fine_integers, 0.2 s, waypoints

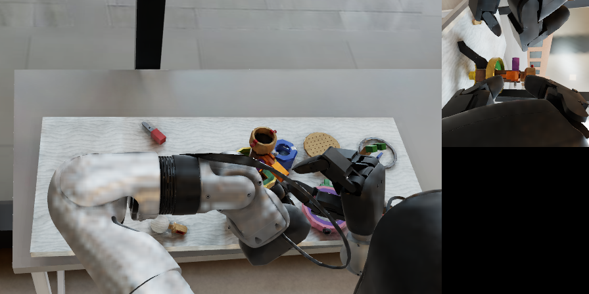R 296 -24 171, 42 89 -15, 12 11 99, 28, tips -20 80 124, -18 115 115, -53 60 56. L 268 67 160, 90 28 -33, -21 -37 -90, 41, tips 4 57 129, 4 106 132, 42 40 58. Camera -135 202 780, 61 -16 -78, -8 -99 14
29613,-2352,17089,5557,21460,18653,2763,-2048,8017,12394,-1820,11489,11530,-5335,5990,5645,26765,6748,15957,-18095,9647,-10299,4073,379,5716,12871,373,10621,13249,4234,4038,5843

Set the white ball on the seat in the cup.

29605,-2347,17109,5539,21441,18671,3254,-2029,8101,12376,-1794,11411,11507,-5334,5990,5639,26362,7262,15800,-20282,8893,-9716,4723,369,5766,12865,361,10571,13240,4234,4038,5841
